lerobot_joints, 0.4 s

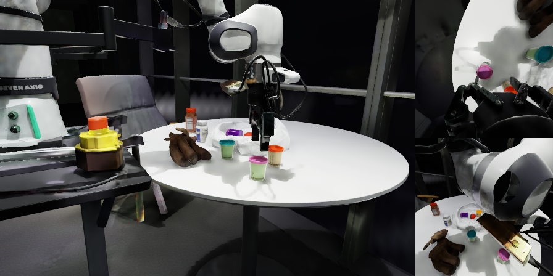R joints -11 34 -6 -123 10 158 -5, 530 -175 84, 0 1 -100, 36 93 1, 84. Camera 95 -754 296, 42 87 -26, 90 -43 0
{"j1.pos": -11.4, "j2.pos": 33.9, "j3.pos": -6.1, "j4.pos": -123.0, "j5.pos": 9.7, "j6.pos": 158.0, "j7.pos": -4.8, "grip.pos": 100}

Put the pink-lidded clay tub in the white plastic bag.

{"j1.pos": -13.4, "j2.pos": 31.8, "j3.pos": -6.1, "j4.pos": -125.4, "j5.pos": 8.2, "j6.pos": 158.3, "j7.pos": -9.5, "grip.pos": 100}
